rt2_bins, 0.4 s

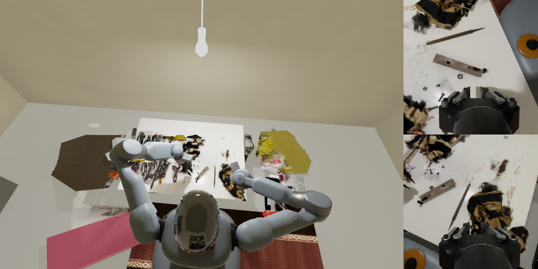R 393 -162 120, 32 18 -93, 38 -92 -4, 24. L 436 88 50, -10 -32 -94, -96 30 0, 23. Camera -120 -14 1376, 56 3 -83, 8 -100 1

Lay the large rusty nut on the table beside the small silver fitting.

0 121 107 135 132 109 157 194 139 116 127 129 129 76 197
